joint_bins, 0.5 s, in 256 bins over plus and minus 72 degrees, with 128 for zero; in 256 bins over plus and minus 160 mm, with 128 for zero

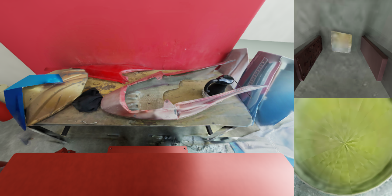R joints 69 -72 -51 -48 38 38 -5, 66 -645 -379, 10 -15 -98, -83 -55 0, 94. L joints -91 -69 117 -17 -68 21 -62, 189 620 -453, 0 0 -100, 98 17 0, 50. Torso joints 276. Base. Camera 114 0 593, 61 0 -79, 0 -100 0

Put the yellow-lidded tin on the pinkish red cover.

128 128 128 128 128 128 129 204 128 128 128 128 128 128 128 59 128 128 128 128
